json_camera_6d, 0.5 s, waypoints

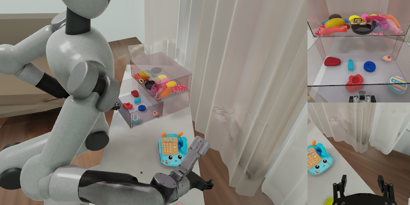R 153 243 740, 56 9 82, 73 42 -54, 69. L -224 15 1320, 75 12 66, 51 54 -68, 40. Camera 902, 1 -79 -62
{"right": {"position": [0.153, 0.243, 0.740], "rotation": [0.394, -0.903, -0.170, 0.728, 0.420, -0.542], "gripper": 0.069}, "left": {"position": [-0.224, 0.015, 1.320], "rotation": [0.432, -0.836, -0.338, 0.507, 0.535, -0.676], "gripper": 0.040}}

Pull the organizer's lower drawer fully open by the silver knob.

{"right": {"position": [0.153, 0.243, 0.740], "rotation": [0.394, -0.903, -0.170, 0.728, 0.420, -0.542], "gripper": 0.069}, "left": {"position": [-0.228, 0.016, 1.319], "rotation": [0.436, -0.836, -0.332, 0.509, 0.534, -0.675], "gripper": 0.053}}
